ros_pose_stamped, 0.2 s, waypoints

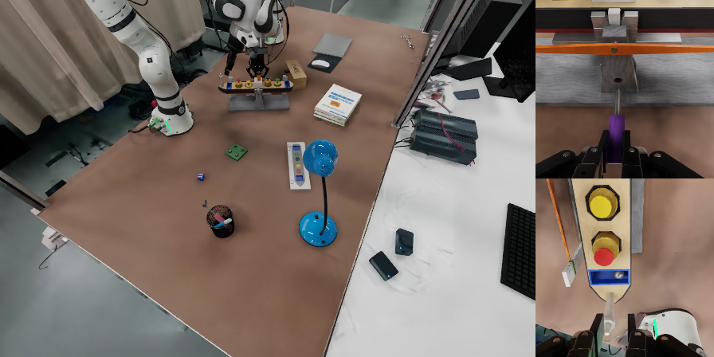R 154 -271 211, -36 -21 -91, 51 -86 0, 27. L 209 -74 47, 32 -54 -78, -86 -51 0, 16. Camera 856 -1152 849, -28 52 -81, 88 47 -1
right_pose: {position: {x: 0.1544, y: -0.2712, z: 0.2109}, orientation: {x: 0.942, y: 0.259, z: -0.204, w: 0.057}}
right_gripper: {position: 0.0273}
left_pose: {position: {x: 0.2090, y: -0.0741, z: 0.0467}, orientation: {x: 0.819, y: -0.468, z: 0.291, w: 0.164}}
left_gripper: {position: 0.0162}

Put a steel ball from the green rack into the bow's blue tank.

right_pose: {position: {x: 0.1541, y: -0.2706, z: 0.2110}, orientation: {x: 0.942, y: 0.260, z: -0.203, w: 0.058}}
right_gripper: {position: 0.0269}
left_pose: {position: {x: 0.2128, y: -0.0812, z: 0.0487}, orientation: {x: 0.827, y: -0.467, z: 0.275, w: 0.153}}
left_gripper: {position: 0.0000}
